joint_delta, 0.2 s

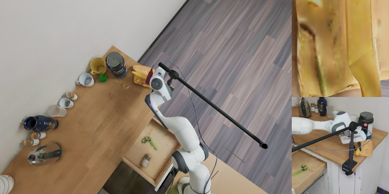R joints -45 55 18 -53 -30 127 7, 687 -538 72, 19 -35 -92, 22 -89 39, 29. Camera 525 -169 1230, 12 -17 -98, -81 -59 0

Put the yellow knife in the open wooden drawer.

R508465493444487507565471
